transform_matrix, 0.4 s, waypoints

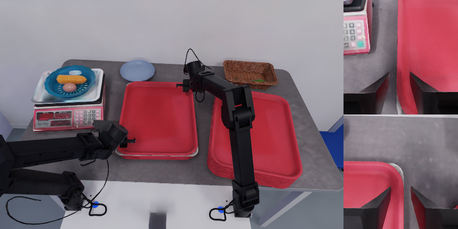R 559 -136 83, 65 3 -76, 4 -100 -1, 35. L 247 189 79, 75 3 -66, 3 -100 -1, 34. Camera -273 -23 840, 65 -1 -76, 3 -100 4
right matrix: 0.761 0.038 0.647 0.559 0.026 -0.999 0.029 -0.136 0.648 -0.006 -0.762 0.083; gripper: 0.035
left matrix: 0.661 0.032 0.750 0.247 0.015 -0.999 0.030 0.189 0.750 -0.009 -0.661 0.079; gripper: 0.034

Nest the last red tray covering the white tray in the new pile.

right matrix: 0.773 0.034 0.634 0.558 0.023 -0.999 0.025 -0.136 0.634 -0.005 -0.773 0.062
left matrix: 0.661 0.031 0.750 0.247 0.015 -0.999 0.028 0.189 0.750 -0.007 -0.661 0.061; gripper: 0.035
